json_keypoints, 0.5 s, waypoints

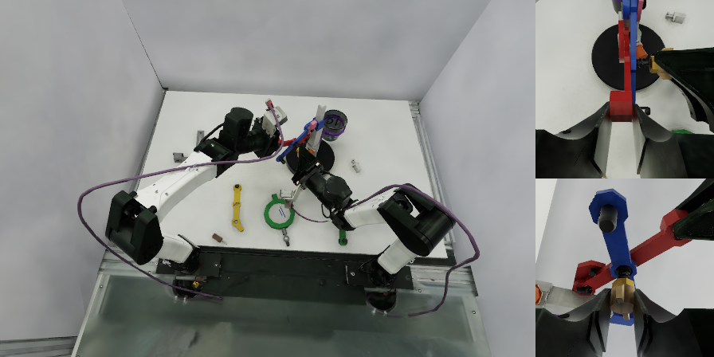R 337 -39 191, 75 66 1, -25 27 93, 23. L 336 45 233, 56 -70 -43, -78 -63 0, 20. Camera -159 42 930, 47 3 -88, 6 -100 0
{"right": {"points": [246.2, -118.3, 189.9, 342.0, -45.1, 171.6, 331.1, -33.5, 211.2]}, "left": {"points": [268.6, 129.4, 284.6, 320.7, 32.6, 232.5, 352.0, 57.7, 232.6]}}

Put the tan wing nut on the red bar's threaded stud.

{"right": {"points": [252.0, -114.0, 191.5, 345.2, -38.1, 183.6, 340.1, -32.5, 202.2]}, "left": {"points": [268.2, 129.1, 284.8, 327.4, 37.9, 232.9, 343.1, 50.4, 232.8]}}
